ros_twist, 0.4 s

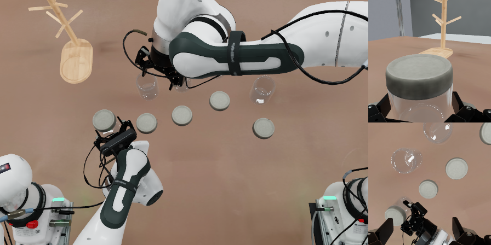R 335 106 278, -12 24 -96, -44 -88 -17, 89. L 285 316 52, 80 55 -23, 56 -83 -1, 89. Camera -91 17 1042, 36 1 -93, -1 -100 -1

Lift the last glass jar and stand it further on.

right_twist: {linear: {x: 0.003, y: -0.008, z: 0.020}, angular: {x: 0.04, y: 0.03, z: -0.01}}
right_gripper: {position: 0.089}
left_twist: {linear: {x: -0.001, y: -0.002, z: 0.000}, angular: {x: -0.01, y: 0.00, z: 0.00}}
left_gripper: {position: 0.049}
